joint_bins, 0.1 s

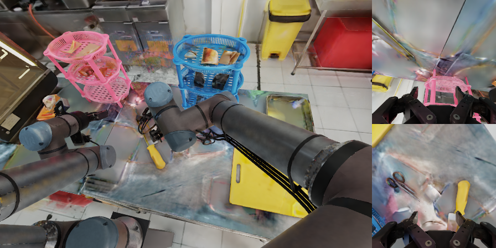R joints 130 -67 99 -131 -89 -6, 409 211 110, 13 13 -98, -72 69 -1, 87. L joints 106 -90 146 -195 -94 0, 436 547 168, 75 13 -64, -23 97 -6, 88. Camera 75 -4 752, 51 20 -83, 21 -97 -11

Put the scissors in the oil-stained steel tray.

125 130 129 128 127 109 254 128 128 128 128 128 128 255
